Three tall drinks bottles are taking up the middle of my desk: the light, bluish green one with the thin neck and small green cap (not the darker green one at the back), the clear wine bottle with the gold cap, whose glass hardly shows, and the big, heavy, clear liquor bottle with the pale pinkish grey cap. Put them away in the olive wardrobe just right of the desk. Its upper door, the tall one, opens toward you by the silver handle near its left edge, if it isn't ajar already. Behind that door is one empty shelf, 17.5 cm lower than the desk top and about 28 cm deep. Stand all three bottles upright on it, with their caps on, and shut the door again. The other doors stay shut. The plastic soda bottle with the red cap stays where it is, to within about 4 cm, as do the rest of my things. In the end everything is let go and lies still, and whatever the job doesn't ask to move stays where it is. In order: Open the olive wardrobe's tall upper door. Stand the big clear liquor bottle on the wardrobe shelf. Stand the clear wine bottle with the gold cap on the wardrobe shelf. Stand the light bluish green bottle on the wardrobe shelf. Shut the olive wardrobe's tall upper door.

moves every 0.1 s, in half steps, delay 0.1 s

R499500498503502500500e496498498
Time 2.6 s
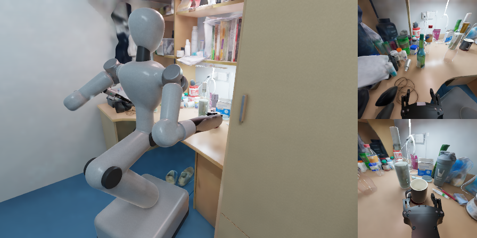C523 R565621549526526593596499473070e490596432 L394619623568558545555500416069e344581515

R500498493507508503500e488492494
R498498484512514506500e476484487
R499496471520524510500e464474481
R505496452525534514500e454464476
R511504426526544519500e447454474
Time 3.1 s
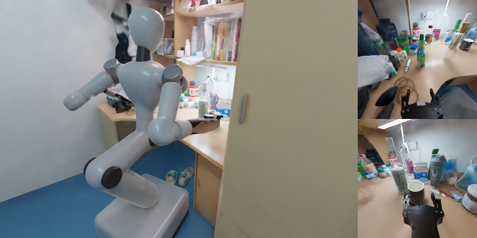C523 R566618543541513590590510457070e484591429 L394619623568558545555500416069e344581515

R520512397526556523500e441444473
R524524365526566526500e440436474
R521538330524576530500e438430478
R510552297519584533500e438424483
R487562271513588535500e441420486
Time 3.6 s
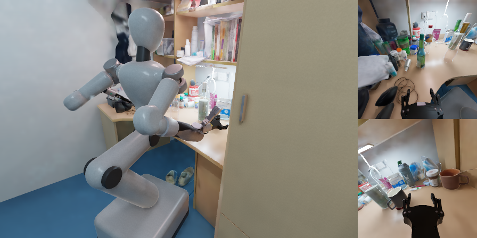C523 R573623505586510550542541419070e470576423 L394619623568558545555500416069e344581515

R459566259509590533500e447420491
R429564259503588532500e452424498
R405556273499584530500e457430501
R393542299497576524500e466438504
R392528339497562520500e473448504
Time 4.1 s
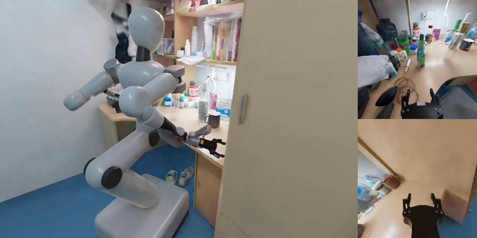C523 R556637446592533477463546419070e459560422 L394619623568558545555500416069e344581515

R409518383496546515500e479458505
R441508431497526510500e488474504
R477502475501510504500e494488502
R495500493
hold
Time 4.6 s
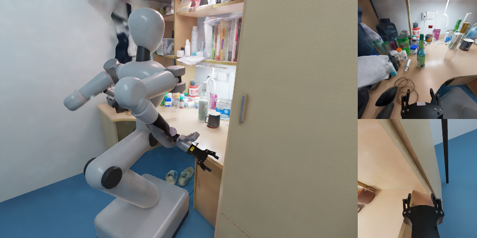C523 R544640430582539458443542429070e456553423 L394619623568558545555500416069e344581515

hold
hold
R487510475496508501500
R475520451494514502500
R469522436491518501500
R472520434491518501500
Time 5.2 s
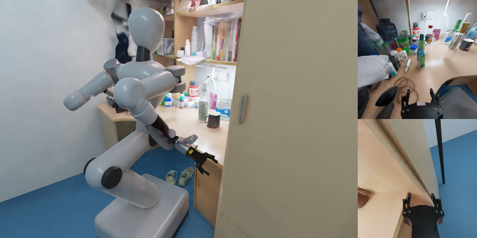C523 R540643422578538450438538432070e455554424 L394619623568558545555500416069e344581515

R475518441494518502500e504510499
R481512440493518500500e508508497
R487510433493516500500
R488508428493518500500
R496502456494510499500
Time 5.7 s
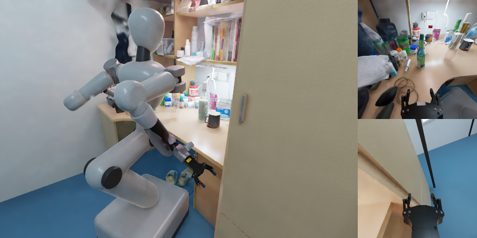C523 R534646405568536436427533441070e455557424 L394619623568558545555500416069e344581515

R503498456498510497500
R507494438497514495500e495510506
R511488426494516495500e493514507
R502494454496512498500
R510488459497510495500
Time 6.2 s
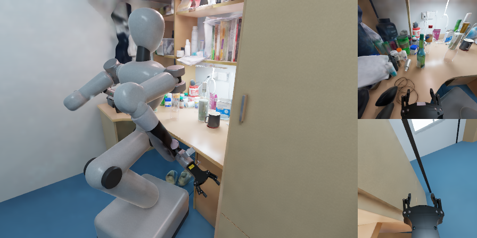C523 R535645392562532428422534448070e455559424 L394619623568558545555500416069e344581515

R517484444496512491500
R523478432495512489500
R514486458497508492500e494514509
R517482461496506491500e491518511
R516476447495510486500
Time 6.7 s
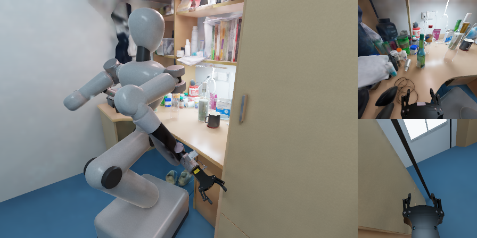C523 R539641380557525422420538454070e456561425 L394619623568558545555500416069e344581515

R521470436494512485500
R515482462497506490500
R524470451496506483500
R531452426493510476500
R536436413490510468500
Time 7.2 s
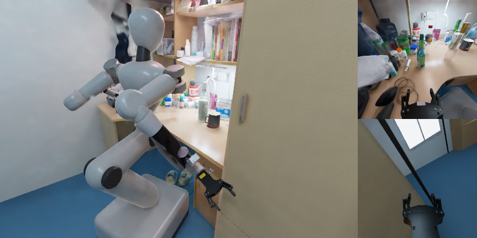C523 R545632364554513417423548458070e456567426 L394619623568558545555500416069e344581515

R537434417490508465500
R532432418492508464500
R532430421492504464500
R526426423490500463500
R518426426490500463500
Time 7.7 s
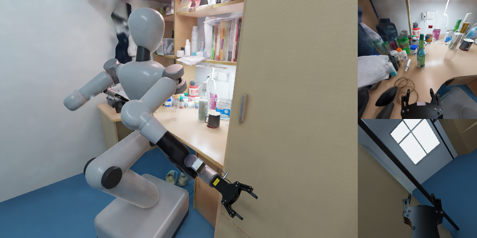C523 R553613344552489415440566455070e461577428 L394619623568558545555500416069e344581515

R512428430492498464500
R512428435492494464500
R505428435492492464500
R503430439492490464500
R500430441492490464500
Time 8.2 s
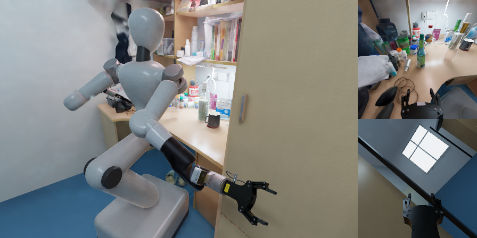C523 R556594327550466421467578446070e469585429 L394619623568558545555500416069e344581515

R497430444493490466500
R498460467498494480500
R499488488500500493500
hold
hold
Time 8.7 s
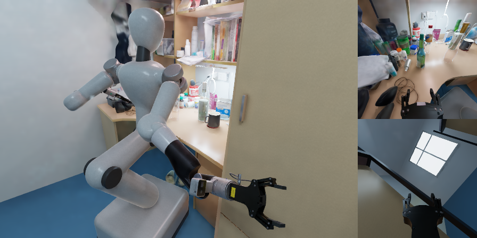C523 R556585321548456424482580442070e476587427 L394619623568558545555500416069e344581515

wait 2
R507496507499496498500e502504503
R528480529494486492500e506514508
R550458560488476484500e511528519
R561436589484466474500e515542531
R556414613478460469500e520552542
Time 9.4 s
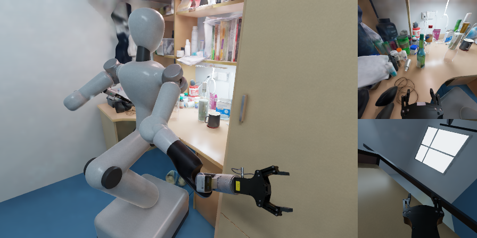C523 R565576332555445437500575434070e478592431 L394619623568558545555500416069e344581515

R535400628473460465500e524558551
R506396636469462463500e529560561
R477402639466466466500e532560568
R452416632464470470500e535556573
R435436622464476474500e536550575
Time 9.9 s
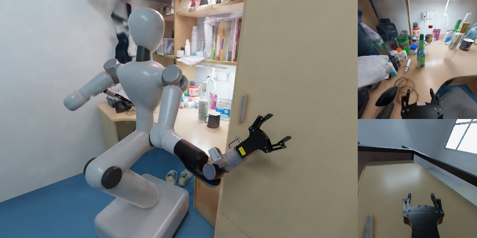C523 R566551368551416479543546422070e485605445 L394619623568558545555500416069e344581515

R427458608469484480500e536544575
R430478594475490489500e533536574
R435494578481494494500e530530570
R445504561488496497500e526522557
R460508543492498499500e519514543
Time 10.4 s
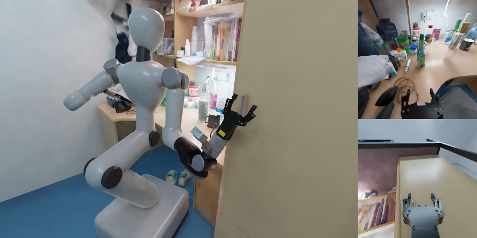C523 R551545391544410504555523420070e492614460 L394619623568558545555500416069e344581515

R476508525e513508525
R491504509e504502509
R498500501
hold
hold
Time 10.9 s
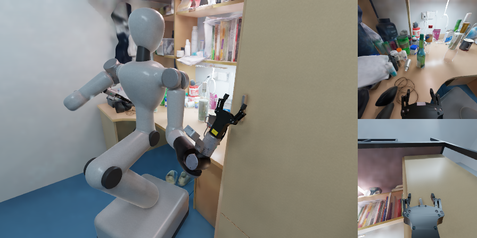C523 R547546394544410506555522420070e494615465 L394619623568558545555500416069e344581515

hold
R517500510501496504462
R530500518502494506462
R523502515501496504473
R519502513501496504491e486500500
